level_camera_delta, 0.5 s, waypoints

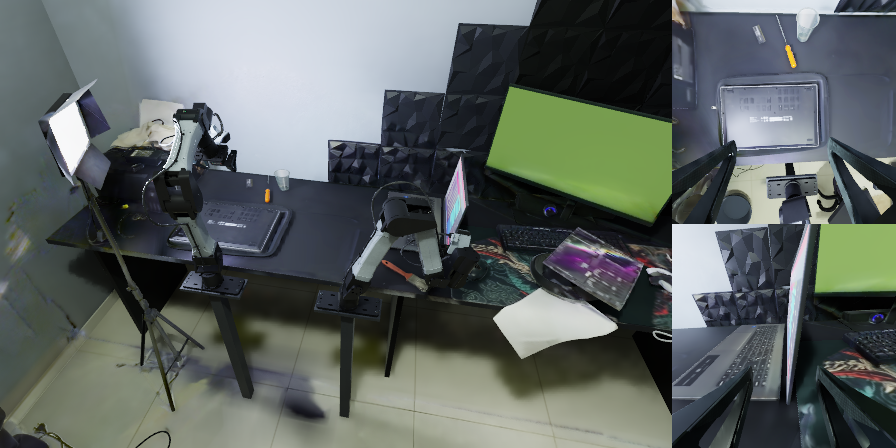R 391 839 922, 18 5 98, 98 5 -18, 67. L -399 663 1110, 10 90 42, 98 -2 -19, 98. Camera 959, 0 64 77, 100 0 0

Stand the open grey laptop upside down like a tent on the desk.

R507512495500504502499 L502500499500501500500
